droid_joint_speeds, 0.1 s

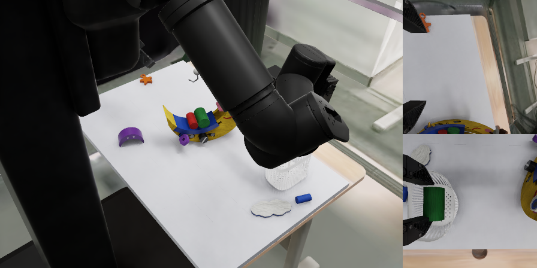R joints -14 -47 43 -107 31 39 72, 354 -233 114, -2 14 -99, 100 2 -1, 56. L joints 35 86 -28 -135 69 4 39, 244 267 177, 55 -15 -82, -26 -97 0, 108. Camera -320 -720 898, 45 58 -68, 79 -61 0

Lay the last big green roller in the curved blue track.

[0.19, -0.05, 0.11, -0.46, 0.23, 0.24, 0.00, 0.86, 0.00, 0.00, 0.00, 0.00, 0.00, 0.00, 0.00, 0.00]
